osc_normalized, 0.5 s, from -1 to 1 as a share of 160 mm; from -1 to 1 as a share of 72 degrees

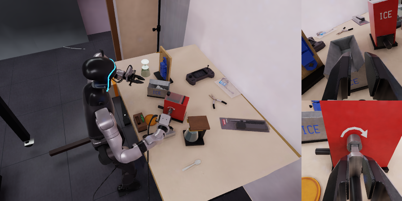R 340 -106 91, 67 72 -16, 73 -68 0, 18. L 286 182 132, 77 -64 -6, -63 -73 -26, 19. Camera 29 -636 965, 23 60 -77, 93 -36 0

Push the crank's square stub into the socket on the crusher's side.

[0.040, 0.044, 0.000, 0.000, 0.000, 0.000, 1.00, 0.000, 0.000, 0.000, 0.000, 0.000, 0.000, 0.55]
